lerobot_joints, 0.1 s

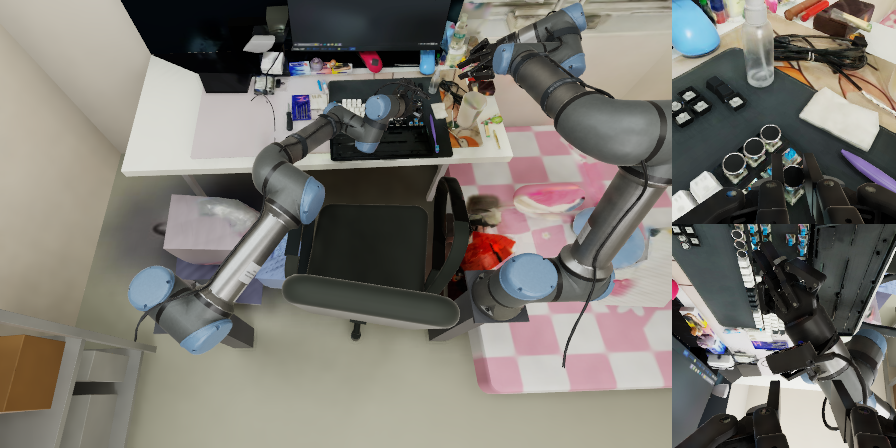R joints -90 -112 -90 -58 140 94, 652 -405 278, 11 77 -63, -99 6 -11, 36. L joints -129 -170 -29 -17 83 4, 727 -315 47, 55 -60 -59, -74 -68 1, 16. Camera -249 6 1101, 42 0 -91, -3 -100 -1
{"right_j1.pos": -90.2, "right_j2.pos": -112.3, "right_j3.pos": -89.7, "right_j4.pos": -58.2, "right_j5.pos": 140.0, "right_j6.pos": 94.0, "right_grip.pos": 41, "left_j1.pos": -128.5, "left_j2.pos": -169.9, "left_j3.pos": -29.2, "left_j4.pos": -17.2, "left_j5.pos": 83.0, "left_j6.pos": 4.3, "left_grip.pos": 18}

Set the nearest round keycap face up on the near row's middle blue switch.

{"right_j1.pos": -90.2, "right_j2.pos": -112.3, "right_j3.pos": -89.7, "right_j4.pos": -58.2, "right_j5.pos": 140.0, "right_j6.pos": 94.0, "right_grip.pos": 41, "left_j1.pos": -128.5, "left_j2.pos": -170.5, "left_j3.pos": -28.9, "left_j4.pos": -16.9, "left_j5.pos": 83.0, "left_j6.pos": 4.3, "left_grip.pos": 0}
